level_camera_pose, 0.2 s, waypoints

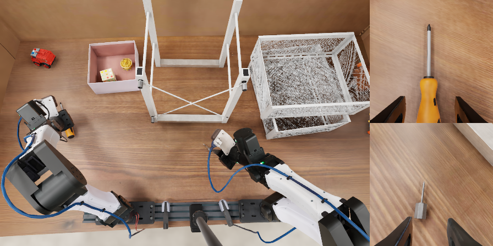R 126 847 202, -51 77 39, 60 -2 80, 32. L -466 838 315, -25 81 53, 90 0 43, 44. Camera 893, 0 94 34, 100 0 0
R531712300449577539560498580032 L383709329475581553590500543044

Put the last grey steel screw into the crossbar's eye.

R531712298447576538558500582032 L383709329476581554590499543045
